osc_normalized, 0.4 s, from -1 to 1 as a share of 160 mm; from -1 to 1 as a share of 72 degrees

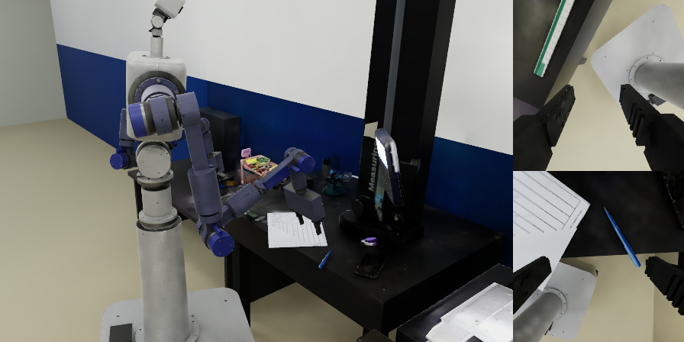R 469 -201 121, 28 11 -95, 35 -94 0, 82. L 208 237 102, 12 -8 -99, -57 -82 0, 38. Base. Camera -46 -1550 845, 22 91 -34, 97 -24 0

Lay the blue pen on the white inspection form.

[0.000, 0.000, 0.000, 0.000, 0.000, 0.000, -1.00, 0.000, 0.000, 0.000, 0.000, 0.000, 0.000, 0.07, 0.007, -0.042, 0.032]
